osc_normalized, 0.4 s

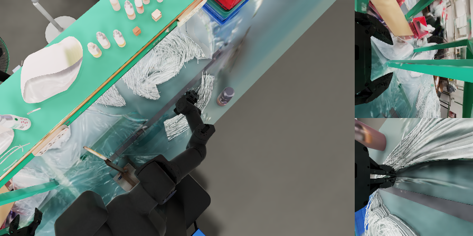R 225 -722 25, 11 -50 -86, 99 0 13, 0. L 388 436 234, 75 -33 -57, -40 -92 0, 95. Camera 21 -350 1468, 12 -11 -99, -71 -71 0

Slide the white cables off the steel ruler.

[-0.062, 0.000, -0.001, 0.000, 0.000, 0.000, 1.00, 0.000, 0.000, 0.000, 0.000, 0.000, 0.000, -1.00]
